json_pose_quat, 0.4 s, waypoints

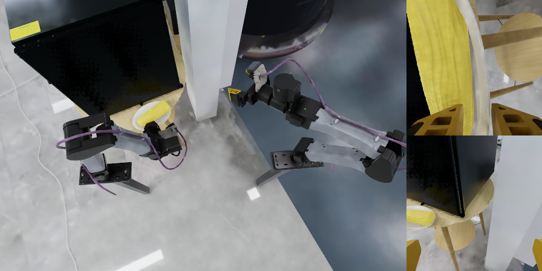R 237 -152 271, 69 67 -27, 70 -71 0, 93. L 191 198 23, 83 15 -54, -50 -22 -84, 19. Camera -197 2 978, 33 -2 -95, -7 -100 -1
{"right": {"position": [0.237, -0.152, 0.271], "rotation": [0.227, -0.739, -0.303, -0.558], "gripper": 0.093}, "left": {"position": [0.191, 0.198, 0.023], "rotation": [0.349, -0.708, 0.518, -0.330], "gripper": 0.019}}

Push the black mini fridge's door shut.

{"right": {"position": [0.236, -0.152, 0.271], "rotation": [0.226, -0.739, -0.302, -0.558]}, "left": {"position": [0.175, 0.193, 0.032], "rotation": [0.357, -0.702, 0.525, -0.323], "gripper": 0.030}}
